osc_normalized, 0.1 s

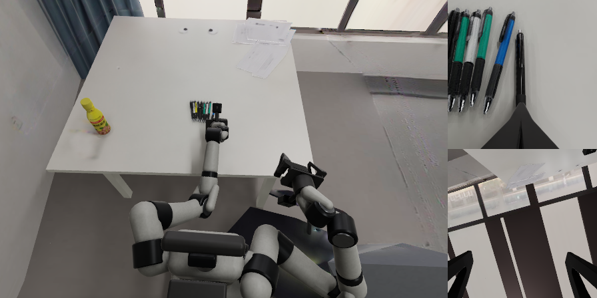R 281 -246 350, 93 2 -36, 9 95 28, 89. L 659 31 23, 78 2 -63, 3 -100 1, 0. Camera -106 -42 1015, 52 3 -85, 8 -100 2

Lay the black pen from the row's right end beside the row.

[0.000, 0.000, 0.000, 0.000, 0.000, 0.000, -0.98, 0.002, 0.003, -0.004, 0.000, 0.000, 0.000, 1.00]
